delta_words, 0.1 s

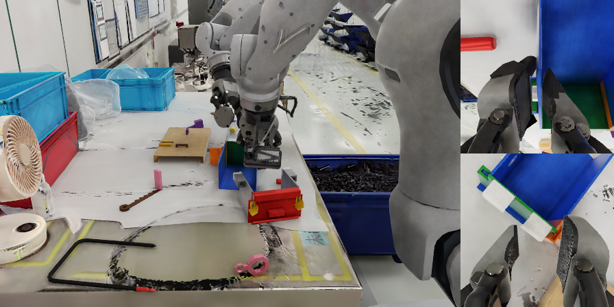R 9 297 919, 18 73 -66, -84 -24 -49, 32. L 59 346 802, 3 96 28, -99 0 12, 3. Camera 400, 0 38 93, 100 0 0

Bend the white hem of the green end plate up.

R right 12 down 3 away 4 tipnear 6 cw 7 tipright 4 open 3 L right 0 tipaway 0 close 3
